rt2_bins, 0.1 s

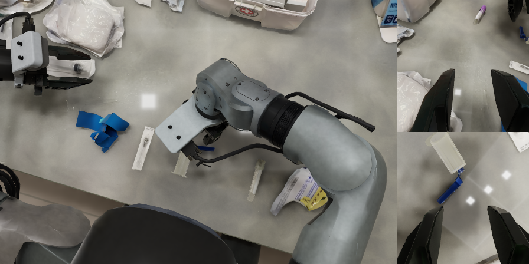R 203 33 61, -34 9 -94, 55 83 -12, 40. L 236 246 111, 33 -81 -48, -92 -39 4, 35. Camera 155 4 714, 7 5 -100, 31 -95 -2

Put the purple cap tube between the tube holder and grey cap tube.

0 139 124 128 130 126 98 130 128 128 128 128 128 128 145
